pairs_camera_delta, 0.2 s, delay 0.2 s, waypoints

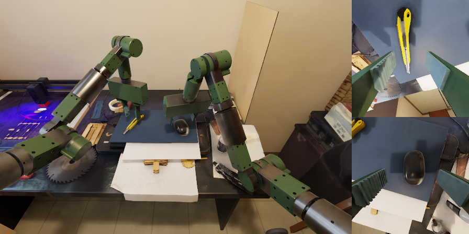R 24 10 671, -12 48 87, 96 -16 21, 86. L -185 -11 716, 0 81 58, 91 24 -34, 51. Base. Head 0 40. Camera 559, 0 -77 -64

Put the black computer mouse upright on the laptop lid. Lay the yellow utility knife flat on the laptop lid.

R: position x=-1 y=-2 z=-2 rotation rx=+0.0 ry=+0.3 rz=-0.1 grip=-1 | L: position x=+0 y=-1 z=-1 rotation rx=-0.3 ry=-0.5 rz=-0.2 grip=-1 | base forward=+0 left=+0 turn_left=+0.0
